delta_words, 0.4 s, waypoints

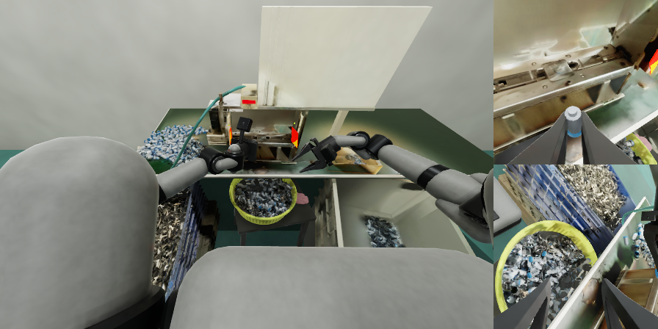R 180 418 403, -79 58 -18, -56 -58 59, 45. L 30 418 511, 49 37 78, 86 -12 -49, 12. Base. Camera 588, 0 72 69, 100 0 0

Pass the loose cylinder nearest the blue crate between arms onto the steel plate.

R right 1 tipaway 0 open 1 L right 5 up 10 away 21 tipaway 4 ccw 6 tipleft 5 close 12 B500500500
